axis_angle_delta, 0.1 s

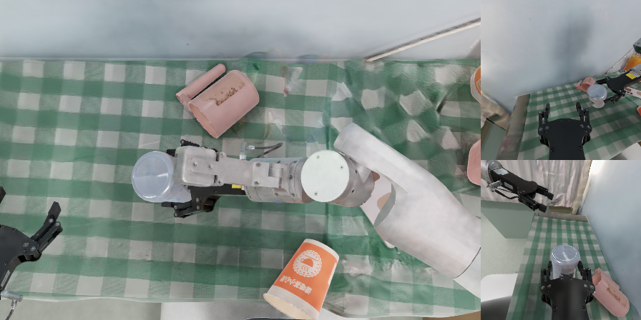R 306 147 139, 14 83 -55, 99 -8 13, 68. L 256 335 202, 92 -26 -30, -28 -96 -1, 70. Camera 124 55 928, 26 0 -97, -1 -100 0

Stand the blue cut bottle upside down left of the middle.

right position: -0.5 2.4 -0.8; rotation: 0.96 0.28 -0.06 6.8; gripper: 5.7
